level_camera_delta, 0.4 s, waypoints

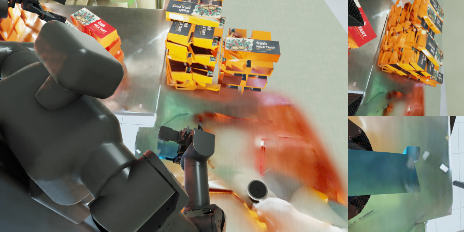R 15 1061 479, -26 95 18, 22 -12 97, 64. L -401 626 863, 80 57 19, 22 2 -98, 105. Camera 1115, 0 85 53, 100 0 0

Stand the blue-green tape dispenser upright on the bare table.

R498479498492513510459
